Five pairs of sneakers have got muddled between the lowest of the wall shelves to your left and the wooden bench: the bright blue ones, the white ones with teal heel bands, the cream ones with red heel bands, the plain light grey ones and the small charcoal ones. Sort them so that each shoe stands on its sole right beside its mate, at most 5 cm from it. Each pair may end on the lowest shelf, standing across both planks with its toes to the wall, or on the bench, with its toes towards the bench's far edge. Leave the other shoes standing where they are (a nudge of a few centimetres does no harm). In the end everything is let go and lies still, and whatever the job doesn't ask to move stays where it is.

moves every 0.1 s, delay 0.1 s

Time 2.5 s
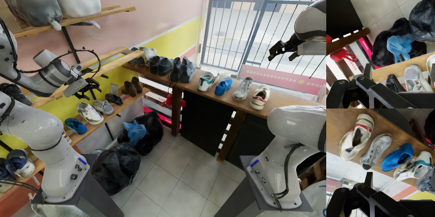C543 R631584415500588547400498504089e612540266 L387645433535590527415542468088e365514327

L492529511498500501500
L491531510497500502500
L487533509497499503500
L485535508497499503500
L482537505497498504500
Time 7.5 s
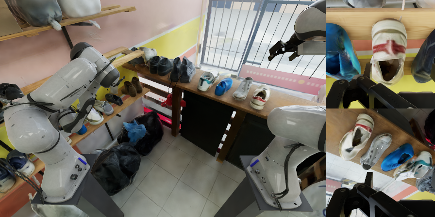C543 R631584415500588547400498504089e612540266 L309704402461587530438499421088e421575398

L501502505
L501501504
L501501504
L500500502
hold
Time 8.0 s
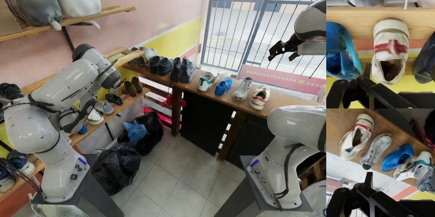C543 R631584415500588547400498504089e612540266 L309704403461587530439500421088e423576398

hold
hold
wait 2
L497507506500497501500
L494513511500494501500
L489521515499492501500
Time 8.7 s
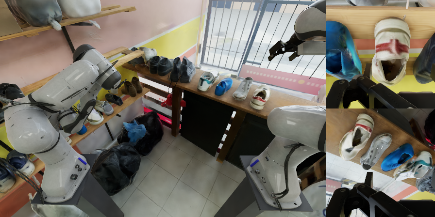C543 R631584415500588547400498504089e612540266 L309704405461586531440501420088e422578398

L486528515498491501500e489529513
L481533513498492501500e487536515
L477535511498495501500
L475535508497497501500
L476533505497498501500
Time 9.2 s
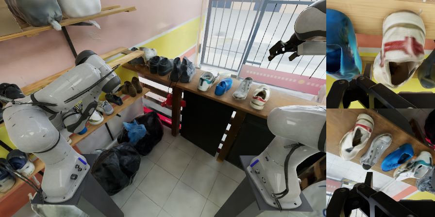C543 R631584415500588547400498504089e612540266 L304713412459586529445502416088e420586401

L481527504497498501500e488533509
L485524503497498500500e490528506
L488521503
L491519502
L492517500
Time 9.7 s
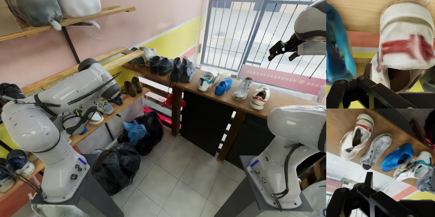C543 R631584415500588547400498504089e612540266 L298720415457586528447501416088e416596404

L493515499
L494514499
L495514499
L495514500
L496512499
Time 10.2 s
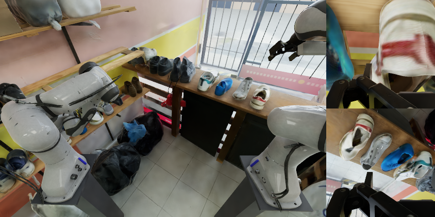C543 R631584415500588547400498504089e612540266 L295723416457586528446501416088e414600405

L498509497
L499507496e490497505
L501506495e491495505
L501506495
L502505495498500499460
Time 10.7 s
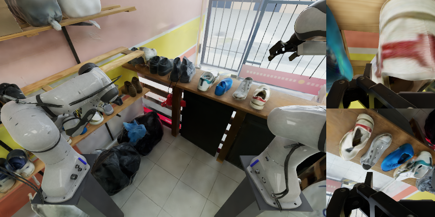C543 R631584415500588547400498504089e612540266 L295724416457586528447501415088e413601405

L501503496498500500460
L501501498498500500460
L502501500499500500469
L502502500499501500472
L502502500499501500472
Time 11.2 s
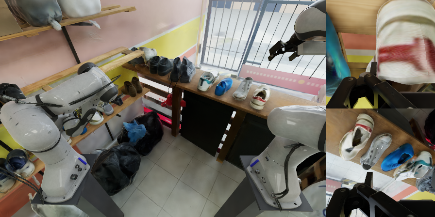C543 R631584415500588547400498504089e612540266 L295725416457586526447500415074e412601406

L502502500499501500472
L502502500
L501502500
L501502500
L501502500
L501502500
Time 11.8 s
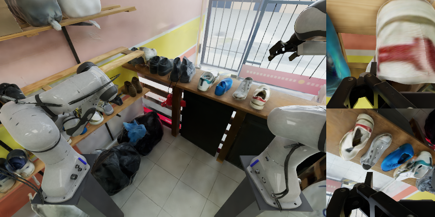C543 R631584415500588547400498504089e612540266 L295725416457586526447499415074e412600406

L501502500
L501502500
L501502500
L501502500
L501502500
L501502500
L501502500
L501502500
L501502500
L501502500
L501502500
L501502500
R491504503500495500500 L504496498
R482508507499490500500 L508489496
R470513512498484500500 L511483494
R463516517498480501500 L514477492
R459517520498477502500 L517471492
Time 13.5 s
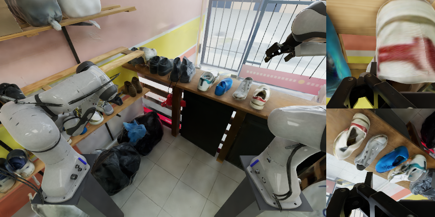C543 R624587416496589545400499493089e616538268 L296724415458587526447499416074e412598406

R459518522498477502500 L519465493502500502490
R459518522498476502500 L519462495502500503490
R459517522498477501500 L519460496502500504490
R460516523497477501500 L518459497503500505490e541483475
R460514524497477500500 L516458498503500505490e542486472
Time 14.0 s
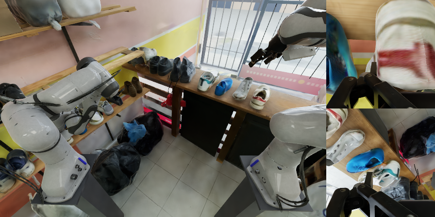C543 R608595422483590540406498465089e627531277 L303719414458587525445497417074e418593403

R460514525497477500500 L514458498504499506490
R460514526498477500500 L512457499505498506490
R460514526498477500500 L512457499505497506490
R460515525498477500500 L511457500506497505490e538489467
R460515525498476500500 L511457501506496505490e538490466
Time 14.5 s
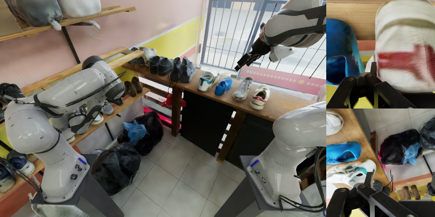C543 R593601428474592531420497440089e632523292 L309712414455586525443493418074e427590396

R460515525498476500500 L512457501506497505490
R460515526498476500500 L512457500506497505490
R460515526498477499500 L513458500506497505490
R459516526499477499500 L513457500506497505490e533489461
R459516526499476499500 L513457500506497505490e532490459
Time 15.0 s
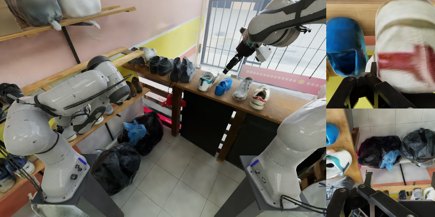C543 R578607433467593519441496419089e632517310 L315705414451583526442491419074e436587388

R459517525499476499500 L513457501506497505490
R459517525499476499500 L513456500506498505490
R459517524499476499500 L514456501506498505490
R459518523499475499500 L515455500506497504490e526484455
R459518522499475499500 L517454500506497504490e525483453
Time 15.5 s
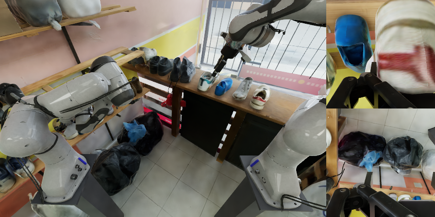C543 R563614439464593508467496406089e624514328 L321697415447580527442489420074e444583378

R459518521499474498500 L518454500507498504490
R459518520499474498500 L520453500507499505490
R458517520498474499500 L521454500507499505490
R458518519498474499500 L524454501507499504490
R458518519499474499500 L526455501507500503490
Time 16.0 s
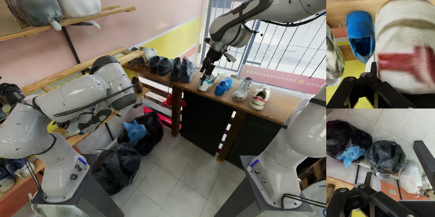C543 R548622444465594497498496400089e610515342 L329687416443577530440486421074e449577365

R458518519499474499500 L528456501506500502490e509467450
R457518518499474500500 L530457500506501502490e506466449
R457517517499475500500 L533458500506502502490
R458517517499475500500 L536460500507503502490
R460516516499476500500 L538462500506504501490
